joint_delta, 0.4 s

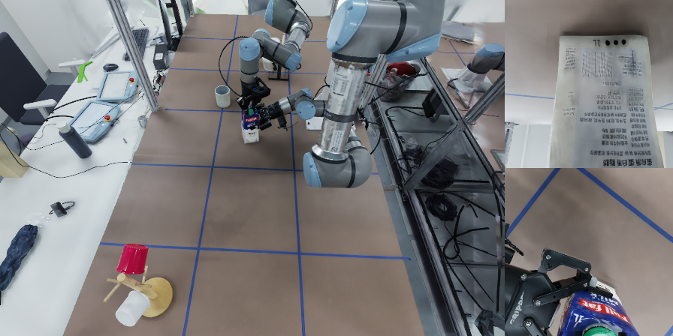R joints 25 -10 60 -99 108 -55, 428 208 206, 0 0 -100, 81 59 0, 34. L joints -8 -114 -102 -81 -28 69, 436 194 116, 90 22 -38, -25 97 -3, 82. Camera 384 1125 1028, 2 -58 -81, -100 -4 0

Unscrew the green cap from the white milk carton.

R499500503497500460514 L500500500500501500499
